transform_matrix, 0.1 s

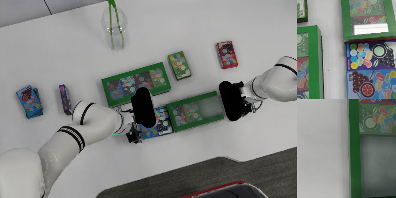R 339 -267 22, 13 4 -99, 99 1 13, 60. L 343 35 20, 6 -27 -96, -100 2 -7, 30. Camera 130 57 1077, 26 -7 -96, -27 -96 0
right matrix: -0.011 0.992 0.125 0.339 0.999 0.006 0.041 -0.267 0.040 0.125 -0.991 0.022; gripper: 0.060
left matrix: -0.039 -0.997 0.061 0.343 -0.961 0.021 -0.275 0.035 0.273 -0.069 -0.960 0.020; gripper: 0.030

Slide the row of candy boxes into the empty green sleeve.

right matrix: -0.012 0.992 0.124 0.338 0.999 0.007 0.040 -0.265 0.039 0.125 -0.991 0.021
left matrix: -0.041 -0.997 0.061 0.343 -0.961 0.022 -0.274 0.036 0.272 -0.070 -0.960 0.020; gripper: 0.028
